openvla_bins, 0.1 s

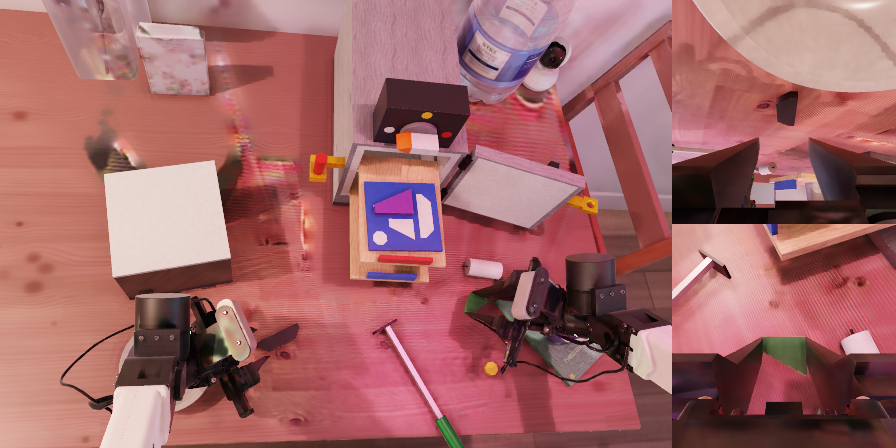R 222 128 860, -74 -1 67, 38 -83 41, 35. L -115 174 776, 50 3 86, -47 -83 31, 40. Camera 847, 15 -39 -91

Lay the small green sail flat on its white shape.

128 128 128 128 128 128 77 128 128 128 129 128 128 118
